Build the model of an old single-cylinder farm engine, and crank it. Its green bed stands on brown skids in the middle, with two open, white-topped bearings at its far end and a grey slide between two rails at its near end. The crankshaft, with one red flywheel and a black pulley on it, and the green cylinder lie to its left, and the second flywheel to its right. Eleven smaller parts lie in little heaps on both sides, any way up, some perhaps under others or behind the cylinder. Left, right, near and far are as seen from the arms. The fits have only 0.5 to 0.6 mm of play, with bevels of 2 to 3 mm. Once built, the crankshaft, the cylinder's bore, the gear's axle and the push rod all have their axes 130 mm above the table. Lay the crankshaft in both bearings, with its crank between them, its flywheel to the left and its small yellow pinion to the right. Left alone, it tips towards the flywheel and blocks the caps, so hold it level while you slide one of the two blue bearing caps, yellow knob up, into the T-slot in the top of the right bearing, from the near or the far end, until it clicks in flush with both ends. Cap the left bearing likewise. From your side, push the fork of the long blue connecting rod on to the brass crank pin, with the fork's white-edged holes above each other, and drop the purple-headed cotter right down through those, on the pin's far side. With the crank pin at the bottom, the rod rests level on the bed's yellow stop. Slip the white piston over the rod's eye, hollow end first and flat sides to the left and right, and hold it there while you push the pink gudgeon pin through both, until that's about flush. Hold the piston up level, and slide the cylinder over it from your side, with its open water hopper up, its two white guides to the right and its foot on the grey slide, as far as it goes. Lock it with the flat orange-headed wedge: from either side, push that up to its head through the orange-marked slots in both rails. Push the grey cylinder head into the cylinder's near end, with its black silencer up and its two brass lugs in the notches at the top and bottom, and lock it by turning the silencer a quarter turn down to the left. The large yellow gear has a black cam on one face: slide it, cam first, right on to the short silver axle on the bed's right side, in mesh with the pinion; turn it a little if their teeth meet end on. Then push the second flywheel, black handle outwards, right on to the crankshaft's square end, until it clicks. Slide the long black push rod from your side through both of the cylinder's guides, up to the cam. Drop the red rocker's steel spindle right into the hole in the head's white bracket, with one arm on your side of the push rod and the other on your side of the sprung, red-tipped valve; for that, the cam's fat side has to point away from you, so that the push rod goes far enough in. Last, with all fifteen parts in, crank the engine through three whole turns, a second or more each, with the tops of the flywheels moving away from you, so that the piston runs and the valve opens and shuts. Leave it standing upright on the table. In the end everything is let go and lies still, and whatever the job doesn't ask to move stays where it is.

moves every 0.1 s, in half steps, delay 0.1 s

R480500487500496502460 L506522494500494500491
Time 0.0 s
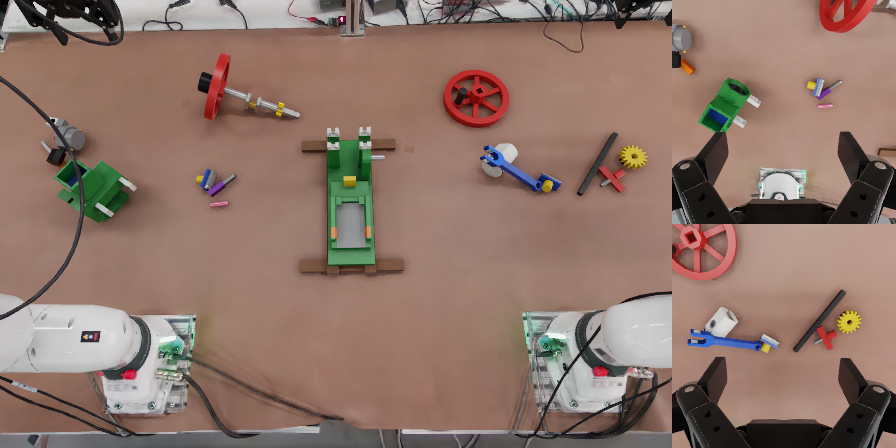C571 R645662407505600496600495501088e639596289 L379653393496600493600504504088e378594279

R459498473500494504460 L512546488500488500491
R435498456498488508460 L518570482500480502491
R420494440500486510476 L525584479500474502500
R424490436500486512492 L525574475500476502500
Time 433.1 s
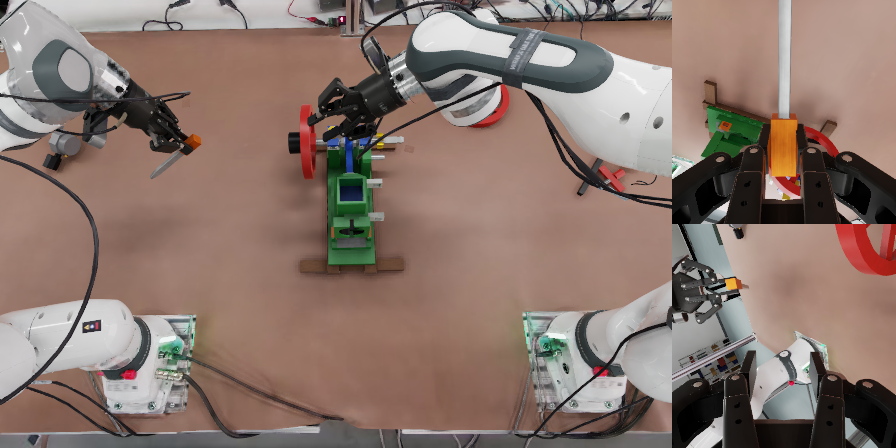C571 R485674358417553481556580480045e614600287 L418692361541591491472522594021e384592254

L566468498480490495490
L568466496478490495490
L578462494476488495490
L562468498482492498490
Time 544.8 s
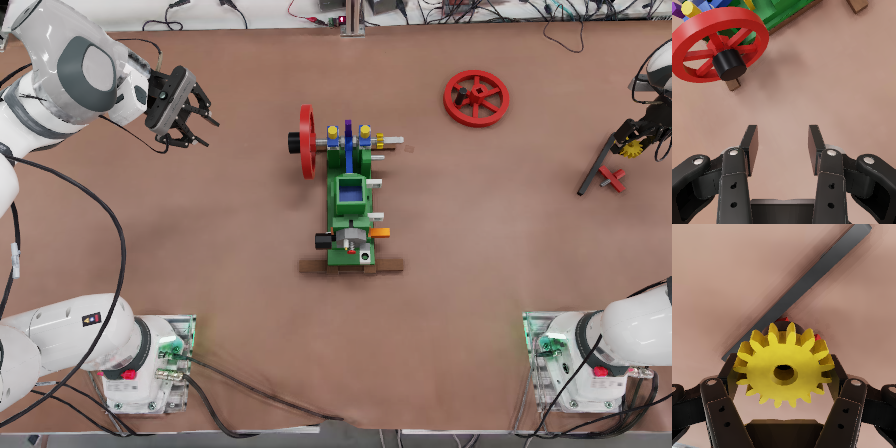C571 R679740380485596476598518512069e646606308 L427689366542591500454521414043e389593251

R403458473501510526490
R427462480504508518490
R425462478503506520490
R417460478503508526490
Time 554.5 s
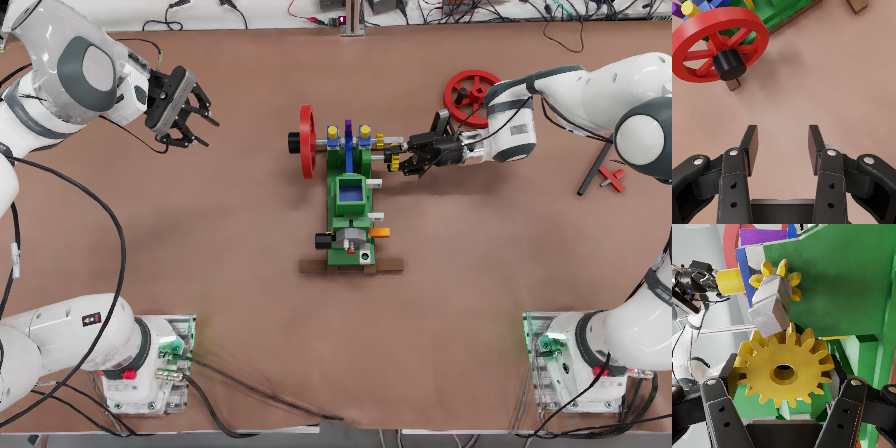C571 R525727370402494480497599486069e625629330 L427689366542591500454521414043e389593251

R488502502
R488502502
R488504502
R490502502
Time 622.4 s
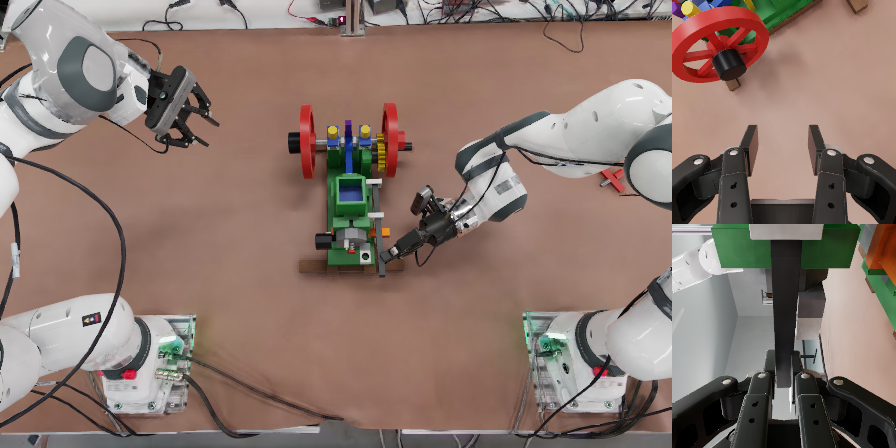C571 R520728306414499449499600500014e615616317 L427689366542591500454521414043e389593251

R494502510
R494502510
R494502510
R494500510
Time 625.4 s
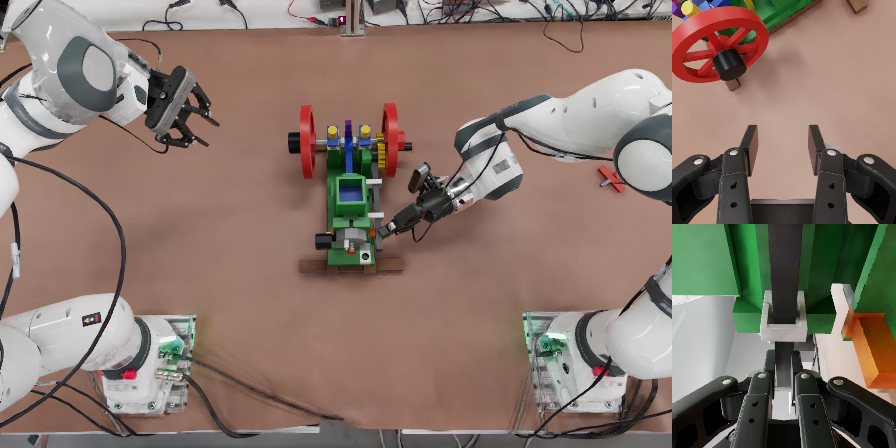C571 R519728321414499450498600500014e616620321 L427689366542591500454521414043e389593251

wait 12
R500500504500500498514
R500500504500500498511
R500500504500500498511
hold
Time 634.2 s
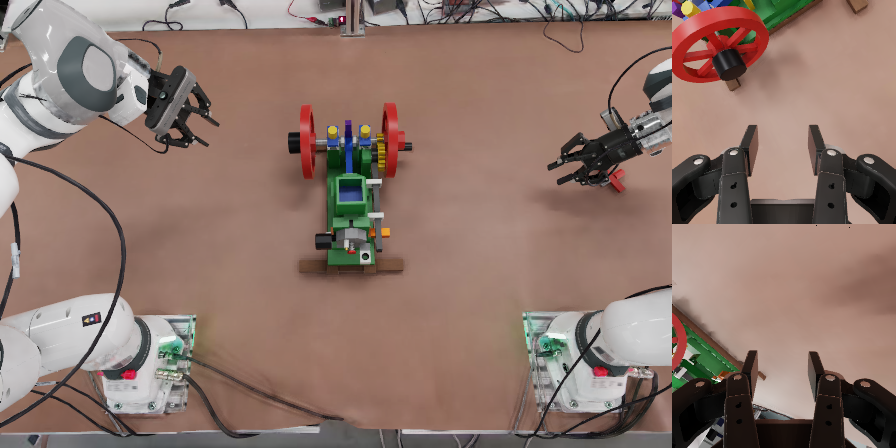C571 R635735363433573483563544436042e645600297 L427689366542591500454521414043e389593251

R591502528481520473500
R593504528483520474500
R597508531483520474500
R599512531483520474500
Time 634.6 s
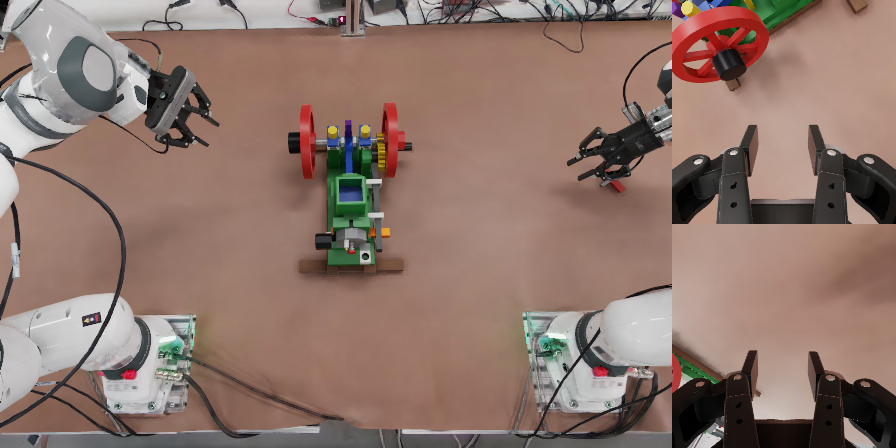C571 R646735366441579484563533430042e647600297 L427689366542591500454521414043e389593251

R603516531481520475500
R607522531481520475500
R609530533481518475500
R583530528482514482500
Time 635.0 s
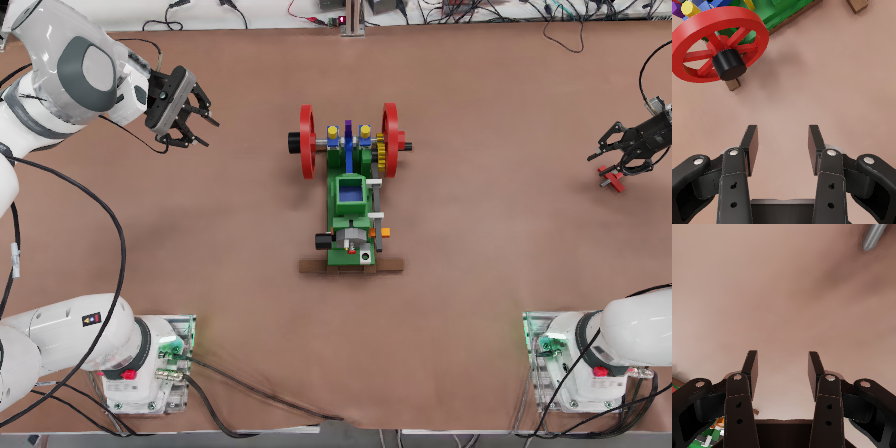C571 R660735369449585484560522423042e648601299 L427689366542591500454521414043e389593251

R583532528482514484500
R589534528482514484500
R601534529482514482500
R585530524484512486500
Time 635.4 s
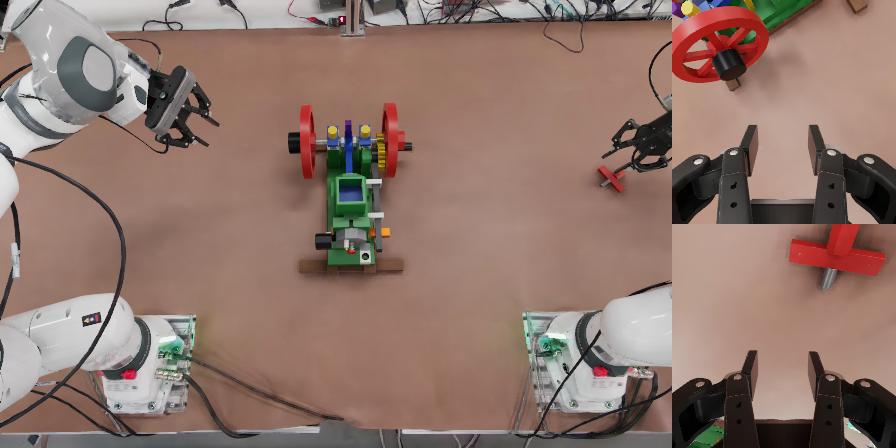C571 R671737371455588483558514420042e649604303 L427689366542591500454521414043e389593251

R587536524484512486500
R585538522484510486500
R585538522484510486500
R569534520486510490500
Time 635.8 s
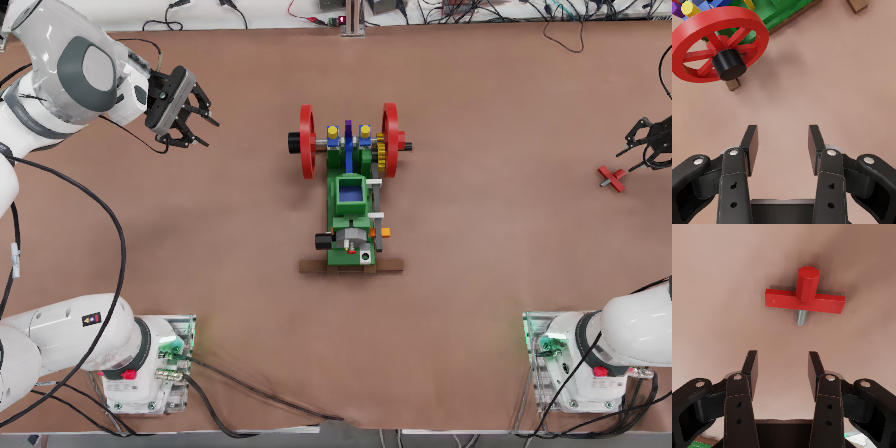C571 R683741374460590482555508417042e651607309 L427689366542591500454521414043e389593251

R554542515488508492500
R540546509488508494500
R532548507488506494500
R528546509490506494500
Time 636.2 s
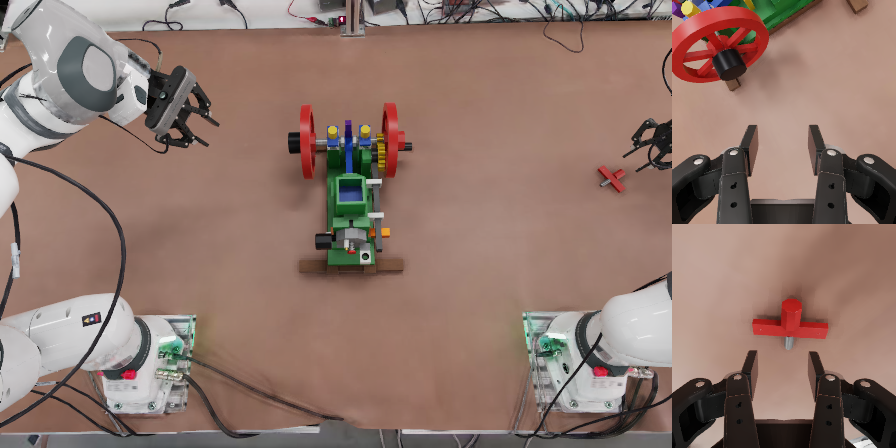C571 R687745374462591480555505416042e652611313 L427689366542591500454521414043e389593251

R522542509492506496500
R516538508492506496500
R512536508494506498500
R510534510494506498500
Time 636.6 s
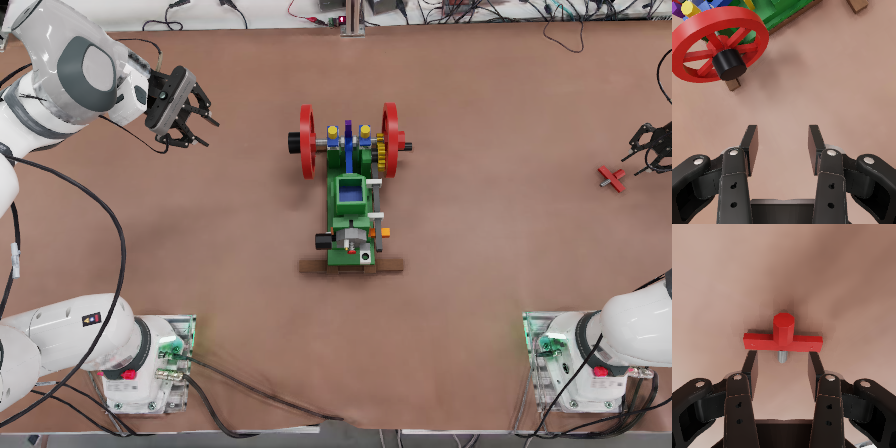C571 R688749374463591479555503416042e652612315 L427689366542591500454521414043e389593251

R506534510496506498500
R506530510496506500500
R506526510496506500500
R506522510496508500500
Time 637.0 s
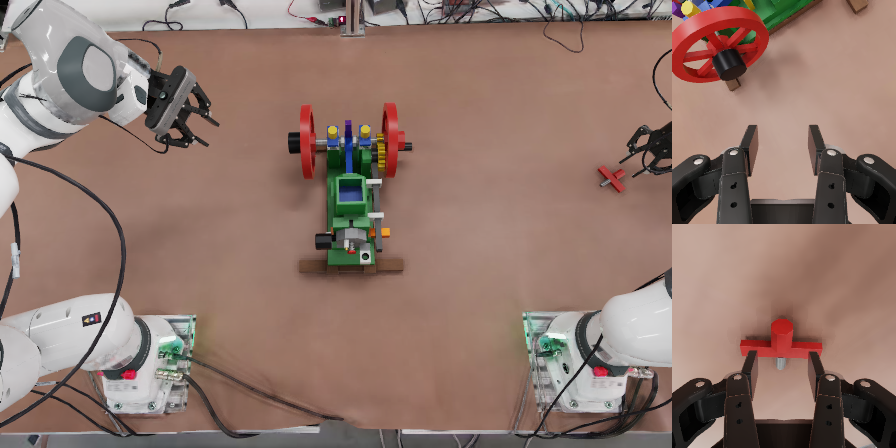C571 R688750374464591479555502417042e652613316 L427689366542591500454521414043e389593251

R508520512496508500500
R508518512496508500500
R506518512496508500500
R506518512496508500500
R506518512496508500500
R506518512496508500500
R506518512496508500500
R506516512498506500500
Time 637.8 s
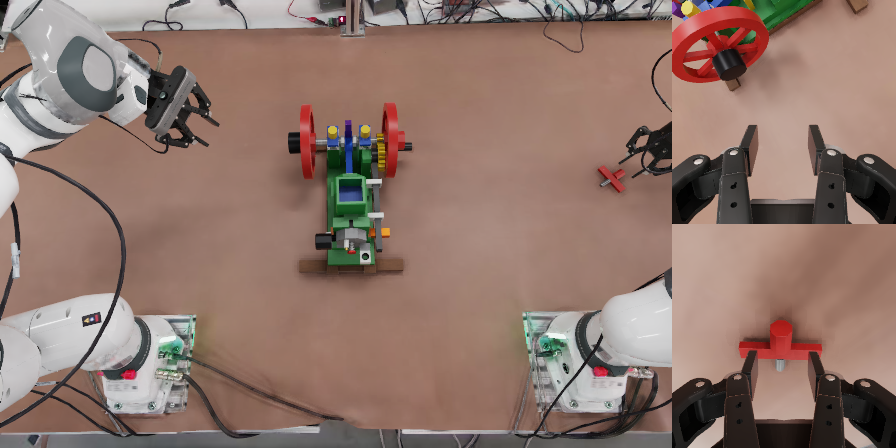C571 R688751374464591478554501416042e652614317 L427689366542591500454521414043e389593251

R506514510
R504508506
R502502504
R500498504
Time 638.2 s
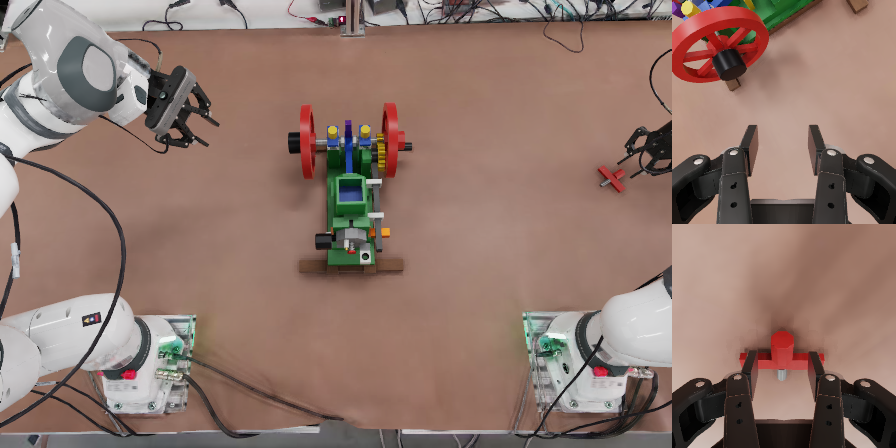C571 R689753375464591478553500415042e653615319 L427689366542591500454521414043e389593251

R498496504
R498496502
hold
hold
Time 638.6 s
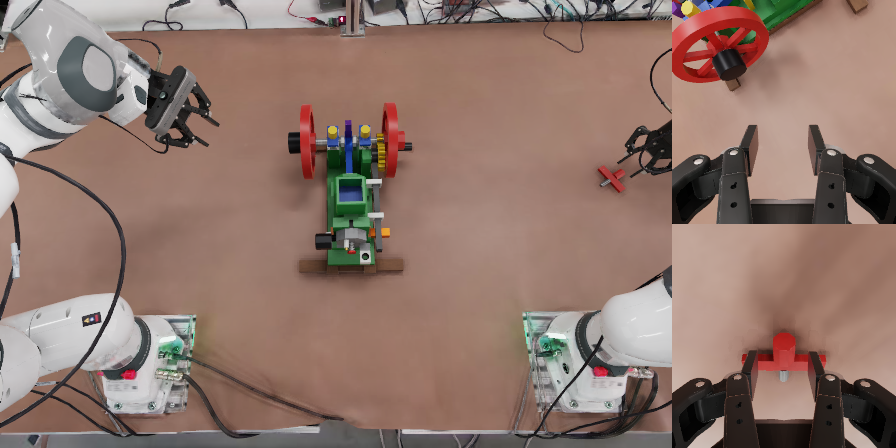C571 R689753375464591479552501415042e653616319 L427689366542591500454521414043e389593251

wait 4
R496502498
R494508498498502500500
R494514496
R494520494
R496520494
R498522494
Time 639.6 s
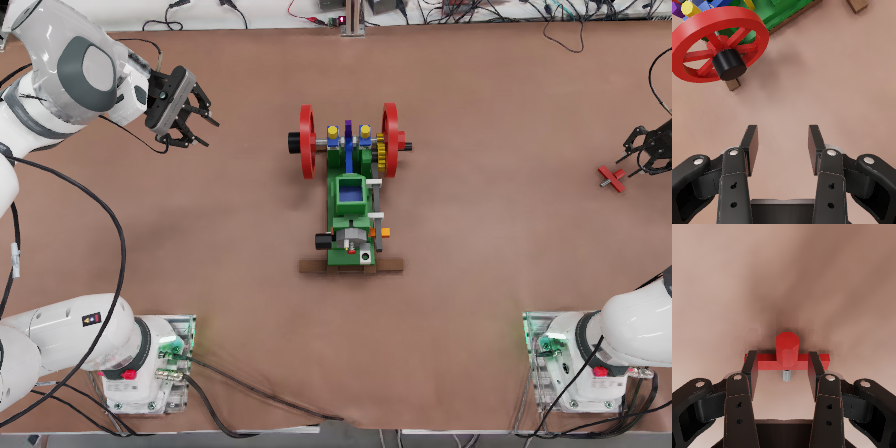C571 R688754375463591478552500414042e653616319 L427689366542591500454521414043e389593251

R500524494
R500522496
R502524496
R502526496
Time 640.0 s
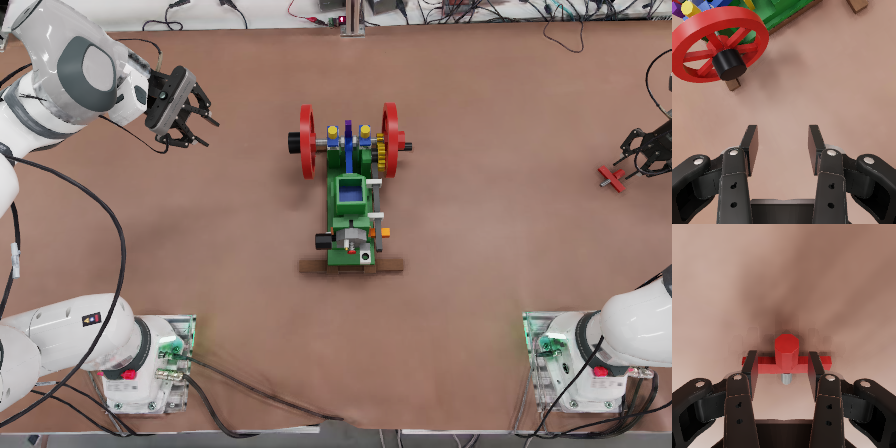C571 R687756375463590478551500414042e653617320 L427689366542591500454521414043e389593251

R502524496
R502520496
R504516496
R504512496
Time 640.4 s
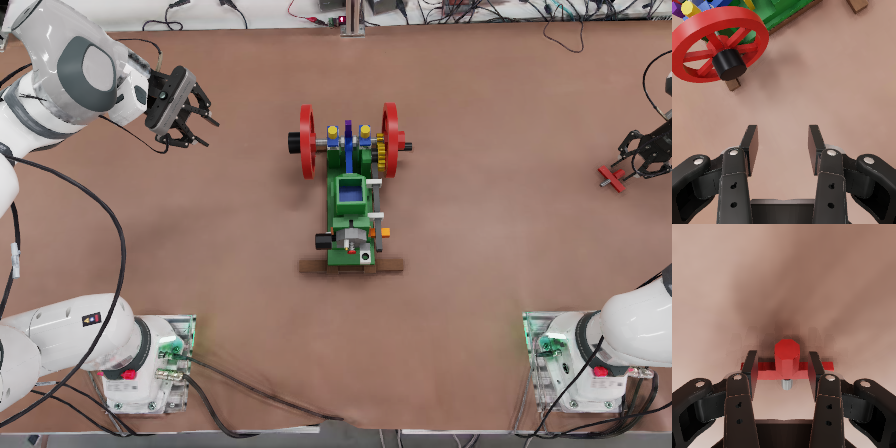C571 R687758375463590478551500414042e653618321 L427689366542591500454521414043e389593251

R504510498
R502510496
R502508496
R502508496
R502508496
R502508496
R500508496
R500506496
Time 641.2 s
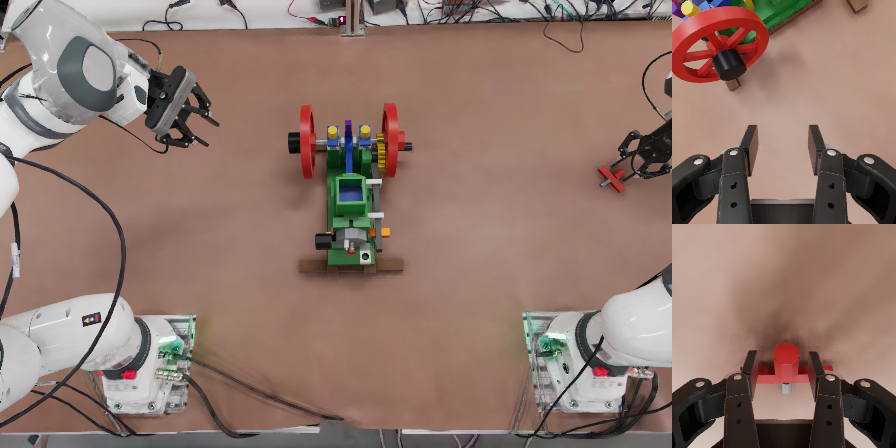C571 R688758375464591478551500414042e653618321 L427689366542591500454521414043e389593251

R500504496
hold
hold
R500500498502498500460
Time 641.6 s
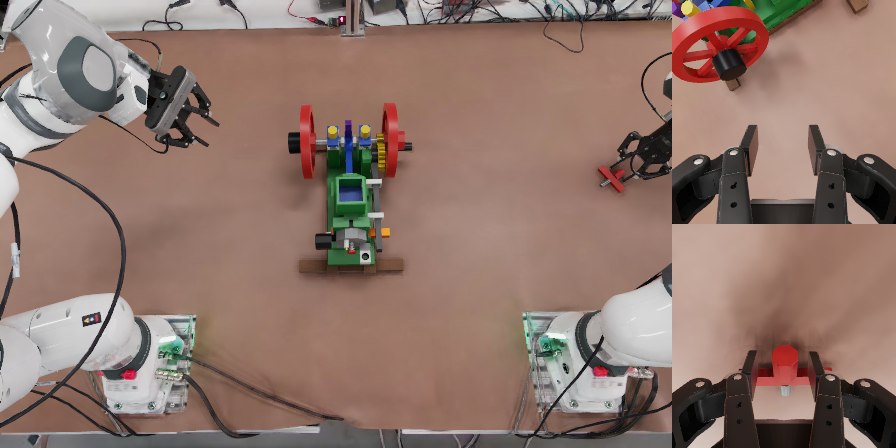C571 R688759375464591478551499414042e653618321 L427689366542591500454521414043e389593251

R500500498500498500460
R498500498500498502460
R498500500500498502475
R498500500500496502481
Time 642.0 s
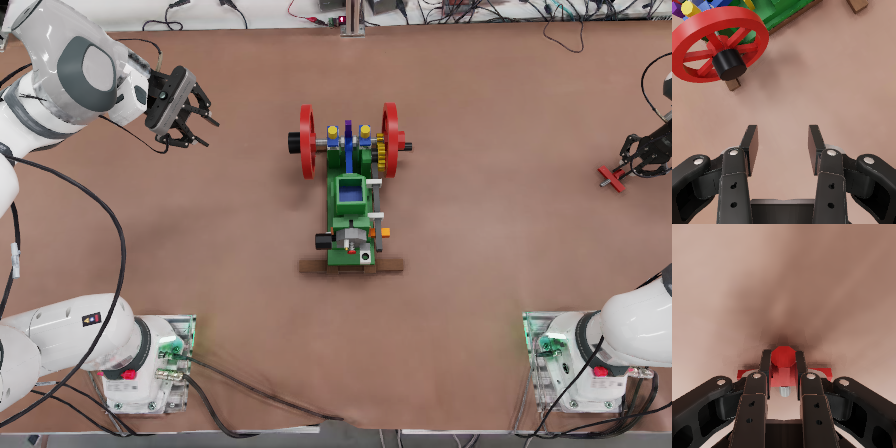C571 R688759375464591478551499414020e653618321 L427689366542591500454521414043e389593251

R498500500500496502481
R498500500500498502481
hold
hold
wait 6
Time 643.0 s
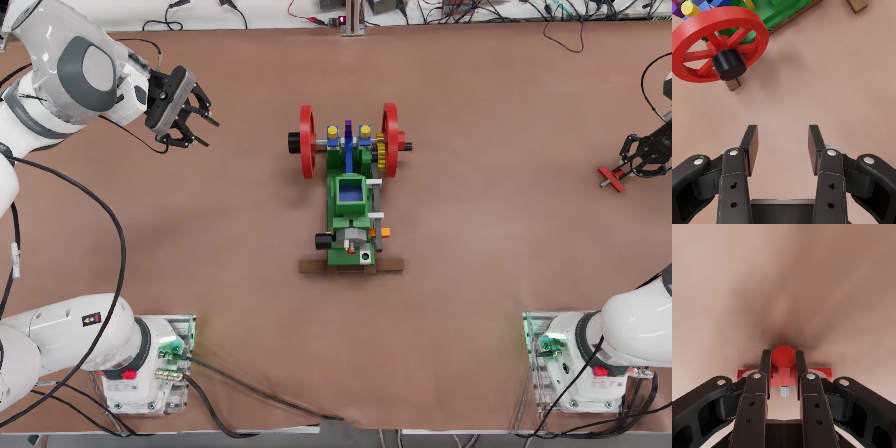C571 R687759375464591478551500414020e653618321 L427689366542591500454521414043e389593251

hold
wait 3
R504488500
R504478502
R504460502
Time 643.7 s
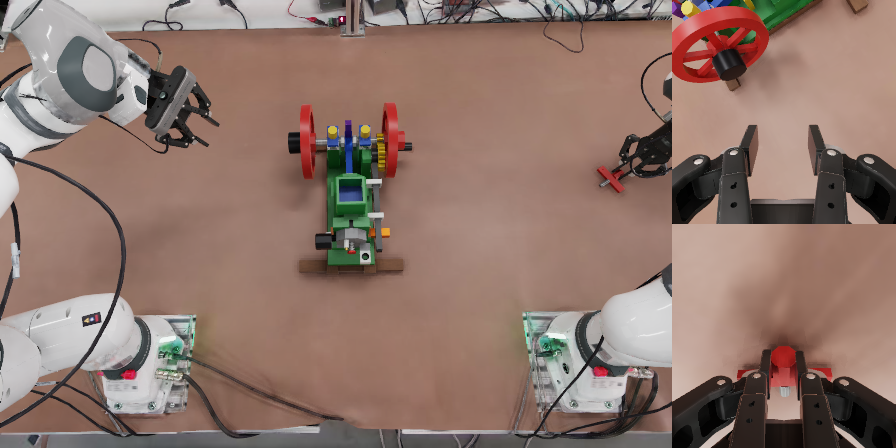C571 R687759374463590478552500414020e653618321 L427689366542591500454521414043e389593251

R504444500
R502422496498496496490
R498402492496494494490
R473384479490490490490
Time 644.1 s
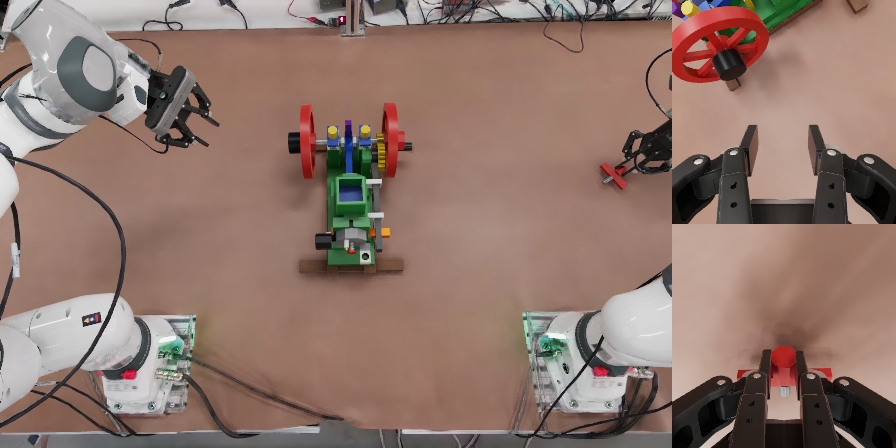C571 R688753375462590477553501415020e652616319 L427689366542591500454521414043e389593251

R449374469486488488490
R425392460484486484490
R411418452484486484490
R405442443484486482490
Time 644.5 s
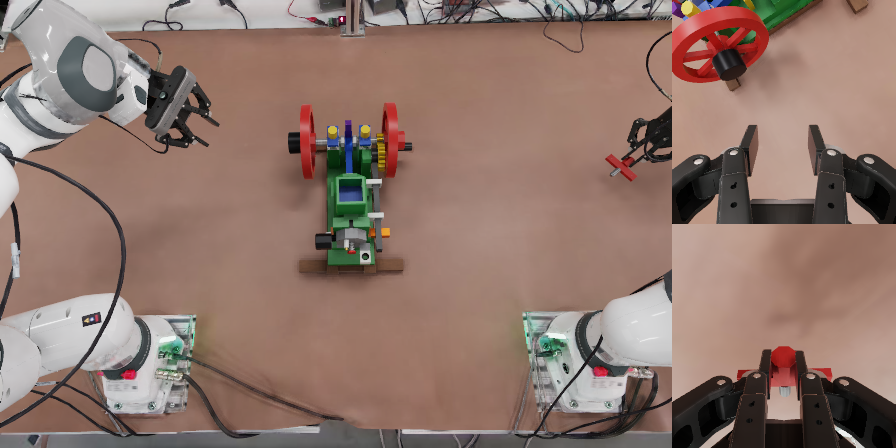C571 R679739374468589468560493420020e648610313 L427689366542591500454521414043e389593251

R431462448488492486490
R433472448490490484490
R431476450491488480490
R421478450489486478490
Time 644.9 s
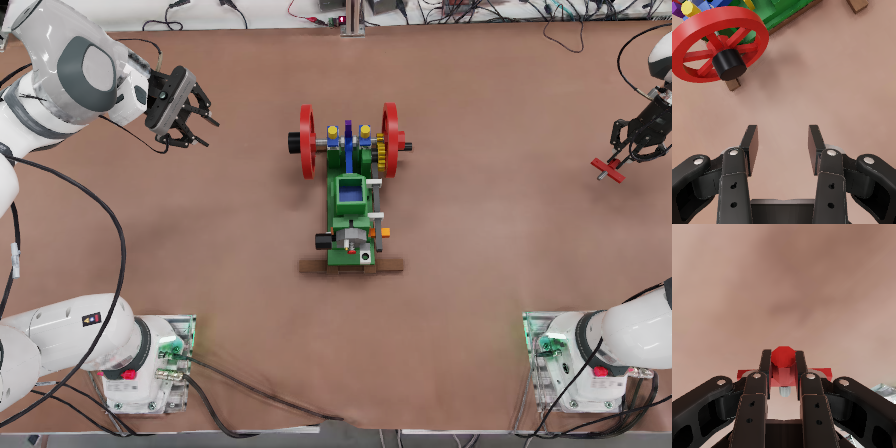C571 R668736369475588460565485426020e643606308 L427689366542591500454521414043e389593251

R433478458493490480490
R429480462495486478490
R429480460495484474490
R423482460495482472490
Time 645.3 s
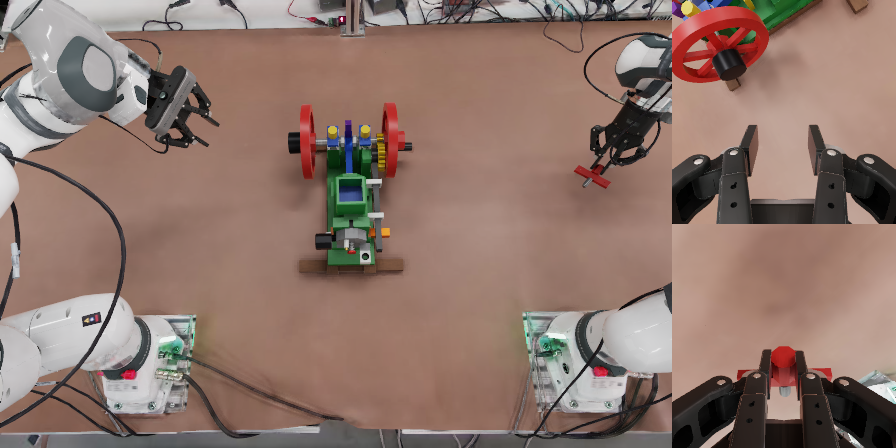C571 R657736365486587453570476433020e639604305 L427689366542591500454521414043e389593251

R413482462499478468490
R411482464501476466490
R421482466503478468490
R423482470507478468490
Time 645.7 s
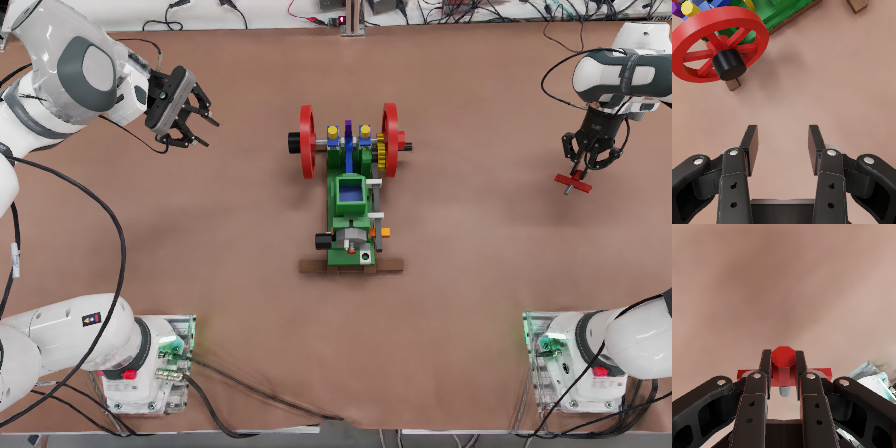C571 R642736362503586449574463443020e633602302 L427689366542591500454521414043e389593251

R427482472511478468490
R427480472513478468490
R423478474517476468490
R421474476519476468490
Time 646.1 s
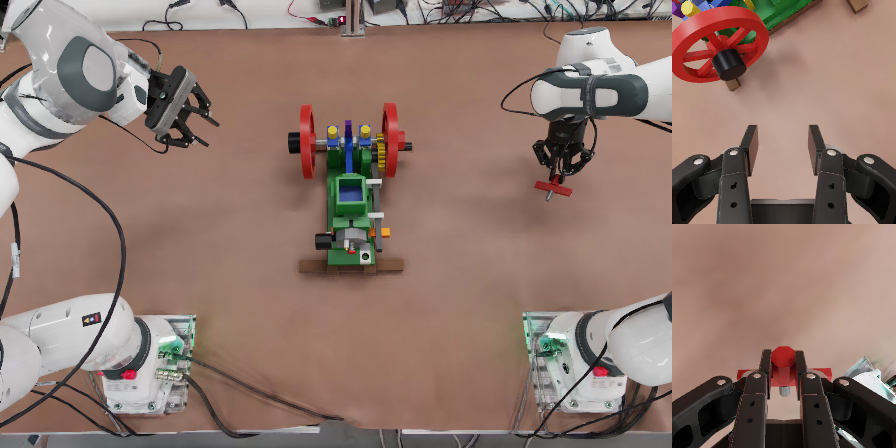C571 R629736359521585451574454452020e628602300 L427689366542591500454521414043e389593251

R427474480521476471490
R429468480523478473490
R428464482523478475490
R430460482525478477490
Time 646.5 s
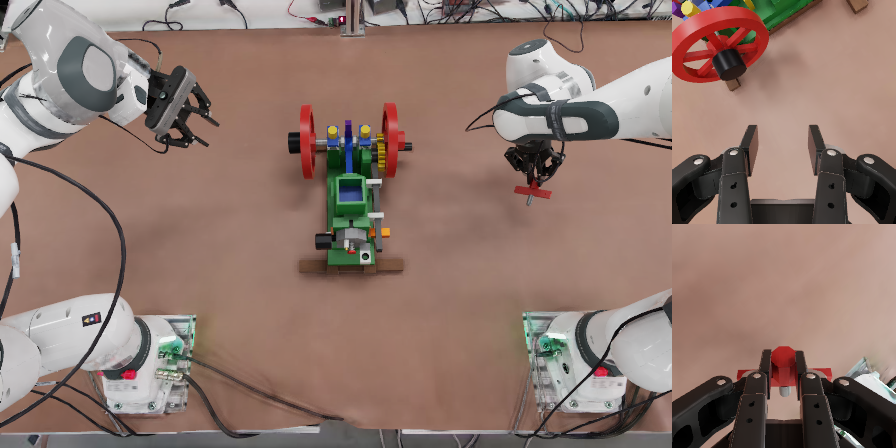C571 R615734357537584460574448458020e623601296 L427689366542591500454521414043e389593251

R429454480527478477490
R426450482529478479490
R428446484529478479490
R430442486531478481490
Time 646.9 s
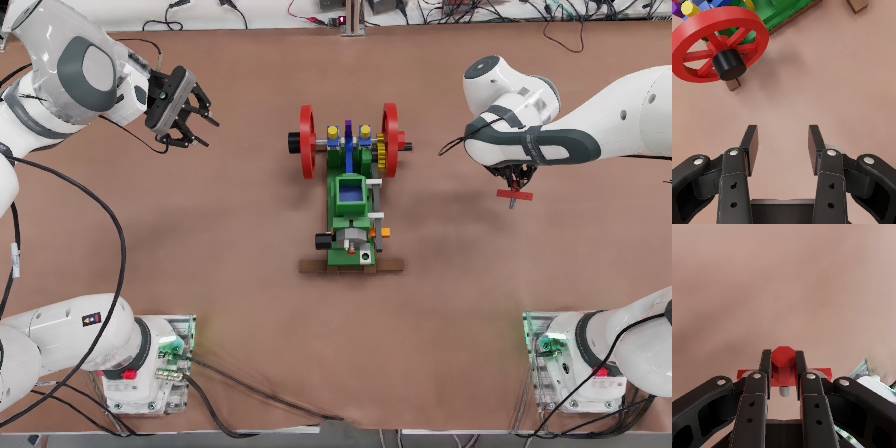C571 R602731354549583472574444462020e619600293 L427689366542591500454521414043e389593251

R430438488535478481490
R432438492534478483490
R430436490536478487490
R430434490538478489490
